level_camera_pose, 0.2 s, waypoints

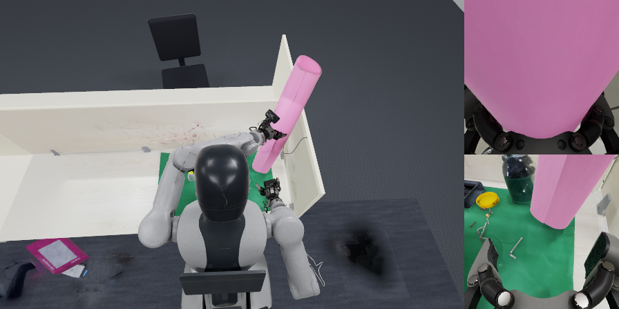R 202 1257 513, -25 24 94, 97 0 25, 120. L 256 994 716, 76 24 61, 63 -2 -78, 111. Camera 1397, 0 88 48, 100 0 0
R551814378475524594597500525120 L564749429576524561563498422111

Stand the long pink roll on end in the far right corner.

R551814378476524594597499525121 L567752432576523561563498422070
